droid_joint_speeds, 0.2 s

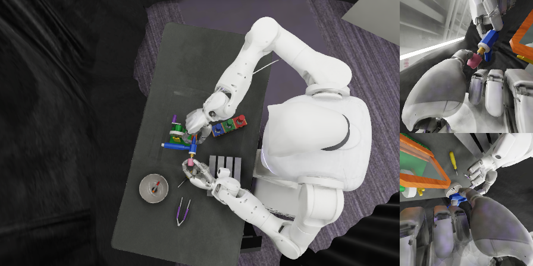R joints 92 -39 -10 105 -65 -9 -31, 450 38 188, 1 53 -85, -100 3 1, 13, tips -46 -78 195, -46 -99 193, -28 -72 101, -7 -73 95, 13 -82 86. L joints 7 -37 61 102 -25 -9 15, 448 119 191, 46 -74 49, 77 6 -63, 23, tips -46 74 194, -46 108 195, -26 75 101, -7 77 96, 12 80 85. Camera 393 244 1402, 3 -20 -98, -99 -14 0

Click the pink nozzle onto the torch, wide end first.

[0.00, 0.00, 0.00, 0.00, 0.00, 0.00, 0.00, 1.00, 0.000, 0.000, 0.000, 0.000, 0.000, 0.000, 0.000, 0.000, 0.000, 0.000, 0.000, 0.000, 0.000, 0.000, 0.000, 0.03, 0.06, -0.05, 0.00, -0.05, -0.05, 0.00, 0.91, 0.000, 0.000, 0.000, 0.000, 0.000, 0.000, 0.000, 0.000, 0.000, 0.000, 0.000, 0.000, 0.000, 0.000, 0.000]
